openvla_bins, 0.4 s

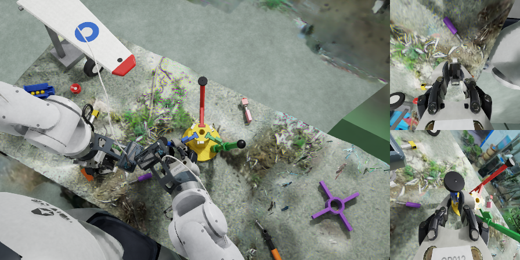R -52 40 892, -25 -64 72, 81 -55 -21, 15. L -218 89 919, 24 41 88, -32 89 -33, 24. Camera 956, 0 -34 -94

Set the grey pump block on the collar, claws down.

128 128 128 128 128 128 0 127 127 123 128 128 128 0
